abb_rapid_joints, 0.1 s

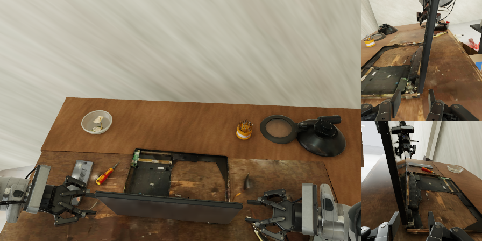R joints 57 -77 -121 -151 -20 137 -121, 361 -222 95, 26 92 -30, 96 -21 19, 48. L joints 97 53 -56 -141 -14 131 144, 382 225 79, 8 -92 -39, -99 -2 -15, 46. Camera 3 -26 839, 69 0 -73, 1 -100 1
T_ROB_R: MoveAbsJ [56.5,-77.4,-120.9,-150.6,-20.1,137.2,-121.1], vmax, fine, tool0;
T_ROB_R: g_MoveTo 48.2;
T_ROB_L: MoveAbsJ [96.6,53.3,-56.3,-141.1,-13.8,131.3,143.5], vmax, fine, tool0;
T_ROB_L: g_MoveTo 46.4;

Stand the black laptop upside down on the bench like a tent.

T_ROB_R: MoveAbsJ [58.4,-79.4,-123.0,-147.8,-21.2,133.8,-124.1], vmax, fine, tool0;
T_ROB_R: g_MoveTo 48.1;
T_ROB_L: MoveAbsJ [95.4,56.8,-54.4,-138.2,-12.2,128.0,146.1], vmax, fine, tool0;
T_ROB_L: g_MoveTo 45.7;
